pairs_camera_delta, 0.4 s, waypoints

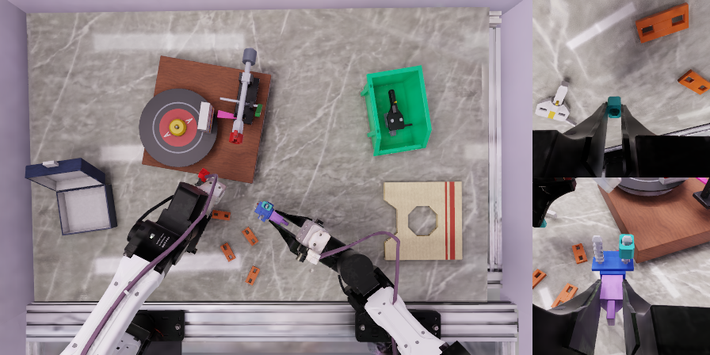R 24 88 759, -86 -50 13, 51 -86 1, 20. L -176 126 805, 6 -5 100, 88 48 -3, 13. Camera 856, -1 0 -100

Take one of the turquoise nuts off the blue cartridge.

R: position x=+0 y=+0 z=+1 rotation rx=+0.1 ry=-0.4 rz=+0.1 grip=-20 | L: position x=-2 y=-2 z=+22 rotation rx=+2.6 ry=+0.1 rz=+0.2 grip=-13
